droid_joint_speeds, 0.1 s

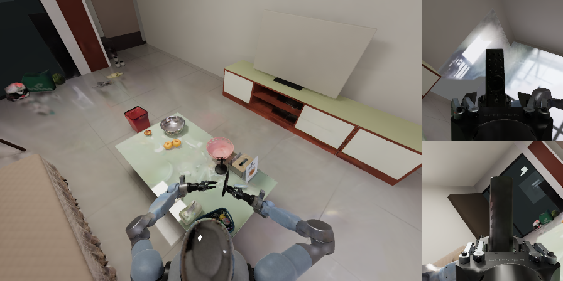R joints 1 33 -73 82 114 19 -60, 506 -97 299, 37 91 20, 78 -19 -59, 43. L joints 16 -62 27 -55 -78 15 77, 522 -31 302, -2 -96 28, -78 19 60, 73. Camera -74 -6 1340, 69 1 -72, 2 -100 1

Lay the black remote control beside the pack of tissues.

[0.00, -0.01, 0.00, 0.01, -0.01, -0.01, 0.01, 1.00, -0.01, -0.02, 0.01, -0.03, -0.01, 0.00, -0.03, 0.31]
